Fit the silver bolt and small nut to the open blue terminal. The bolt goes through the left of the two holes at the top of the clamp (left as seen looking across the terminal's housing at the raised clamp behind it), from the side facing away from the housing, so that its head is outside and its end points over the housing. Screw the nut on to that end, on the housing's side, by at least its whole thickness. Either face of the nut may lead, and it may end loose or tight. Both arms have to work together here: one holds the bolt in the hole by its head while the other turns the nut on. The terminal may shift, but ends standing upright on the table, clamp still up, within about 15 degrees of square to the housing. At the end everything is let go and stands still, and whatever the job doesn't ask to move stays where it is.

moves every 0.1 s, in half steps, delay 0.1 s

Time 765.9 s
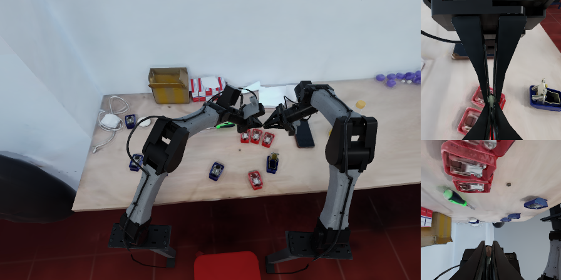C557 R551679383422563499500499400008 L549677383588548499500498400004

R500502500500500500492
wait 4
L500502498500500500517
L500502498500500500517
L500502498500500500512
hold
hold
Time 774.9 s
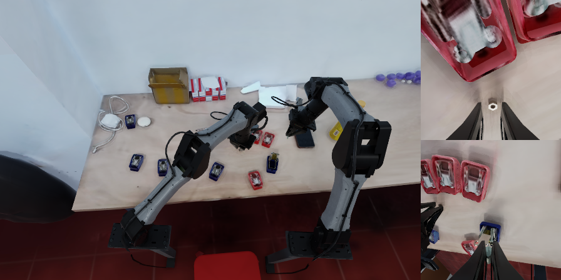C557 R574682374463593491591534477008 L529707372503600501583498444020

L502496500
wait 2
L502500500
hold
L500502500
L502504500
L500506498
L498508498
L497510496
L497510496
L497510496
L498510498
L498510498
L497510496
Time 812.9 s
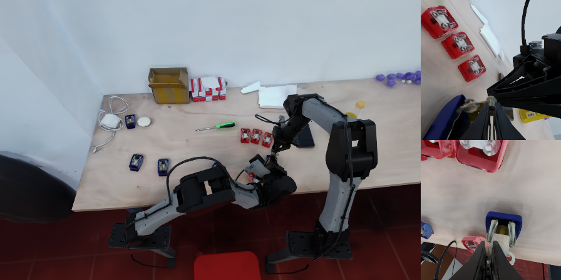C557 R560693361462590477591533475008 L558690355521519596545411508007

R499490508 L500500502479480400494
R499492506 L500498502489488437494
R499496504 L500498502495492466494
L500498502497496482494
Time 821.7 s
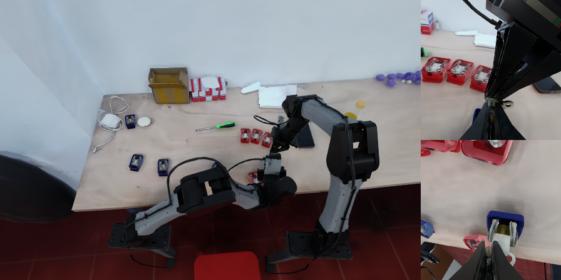C557 R559693360462590479591533476008 L558690355521519596597484482007

R496500499 L502500500522520608494
R496500499 L502500500522522610494
R496498499 L502500500522522612494
R496498499 L502500500522522612494
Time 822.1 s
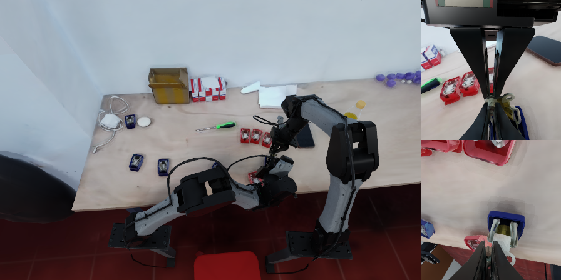C557 R558693360462590479591533476008 L558691355520519596590535474007

R498498498 L502500500516516581494
L502498500509510549494
L502498500503506524494
L502498500501502510494
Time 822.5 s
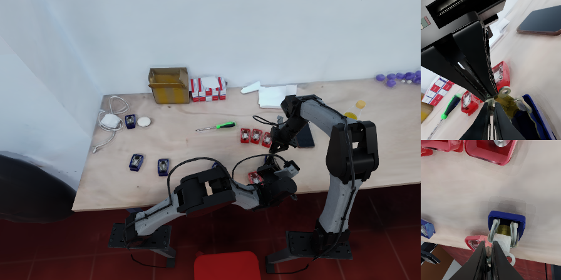C557 R558693360462590479591533476008 L558691355520519596567569472007

hold
hold
hold
hold
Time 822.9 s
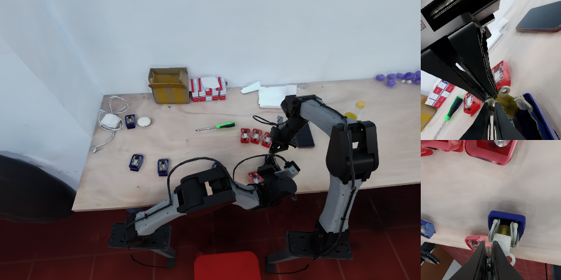C557 R558693360462590479591533476008 L558691355520519596565571472007

R502498498
R500498498 L500498500506506527494
L500498500511512559494
R500496498 L500498500516516583494
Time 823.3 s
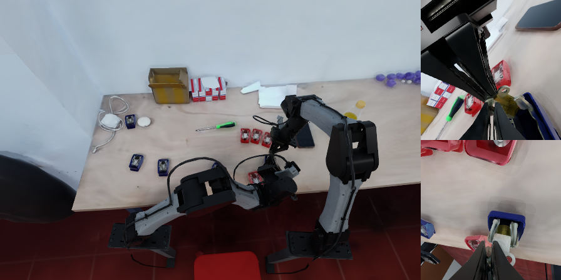C557 R558693360462590479591533476008 L558691355520519596560575473007

R500496498 L500496500520518594494
R498494498 L500496500521518602494
R498494500 L498496502521518604494
R498494500 L498496502521520604494
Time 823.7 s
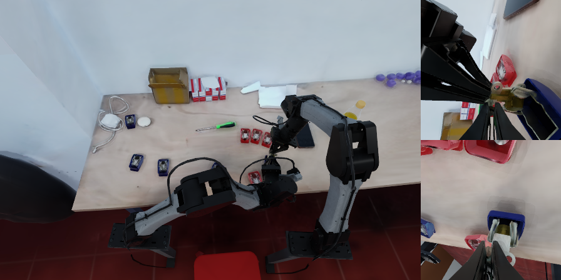C557 R558692360462590478591533476008 L557691354519520596518596477007

R498492502 L499494504521520604494
R498494502 L499494504517514574494
R498494502 L499494504511508547494
R498494502 L497494505505504521494
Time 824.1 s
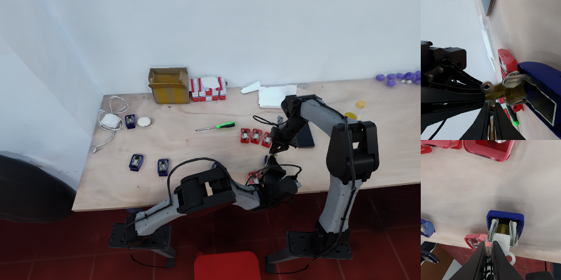C557 R558692359462590478591533475008 L557692354519519596472595486007

R499496504 L499494506503502510494
R498496502 L499494506
R498496502 L497494505
R499496504 L497494505
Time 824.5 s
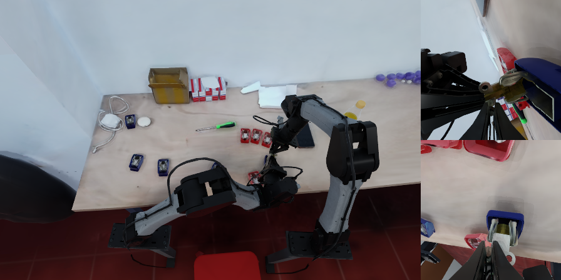C557 R558692359462590478591533475008 L557692354519519596464593489007

R499496504 L497494505
R499496504 L497496505
R496498503 L497496505
L496498503
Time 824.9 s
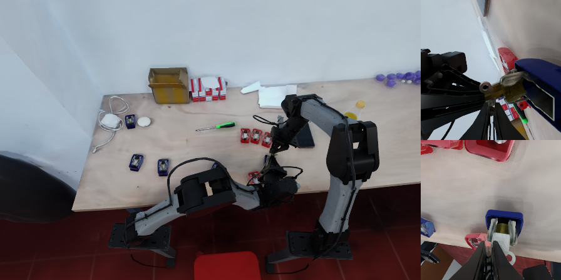C557 R558692360462590478591532476008 L557691354519519596464593489007

L496498503
hold
hold
hold
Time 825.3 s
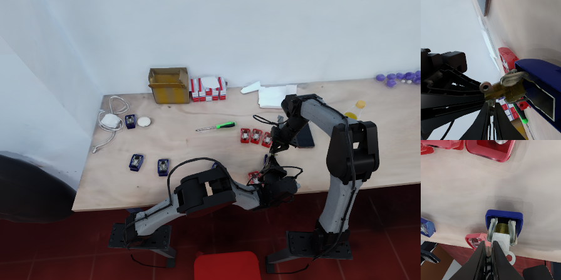C557 R558692360462590479591533476008 L557691355519519596465593489007

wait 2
R500500502
hold
R503502504
R503502504
R503504506
R505504505
R505504507
R505506507
R505506507
R507508505
R507508503 L502502498
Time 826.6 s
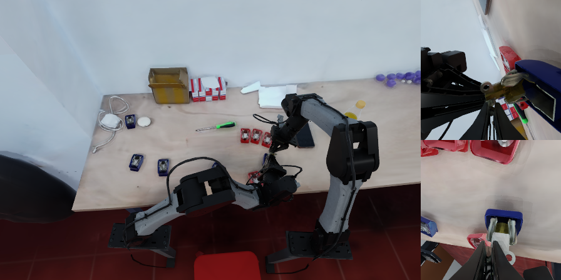C557 R557691360461590479591534476008 L557690355519519596466593489007

R507508503 L502502498
R507508503 L502502498
R507508503 L502502498
R507508503 L502502498
R507508503 L502502498
R506508501 L501502496
R506508501 L501502496
R506506499 L503502495
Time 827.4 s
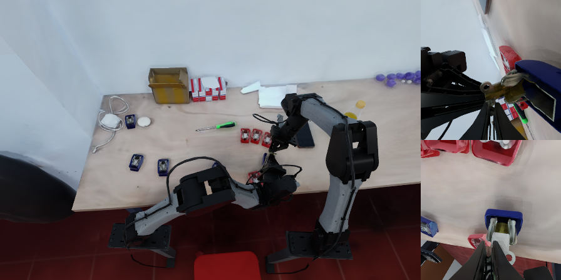C557 R557691361461590479591534476008 L557691355519519596466593489007

R506506499 L503500495
R504506499 L503500495
R504504499 L503500495
R504504499 L501500496
R504504499 L503500495
R504504499 L502500498
R504504499
R504504499
R504504499
R504502499
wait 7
R502500500
hold
hold
L500500500500498500521
L500500500500498500521
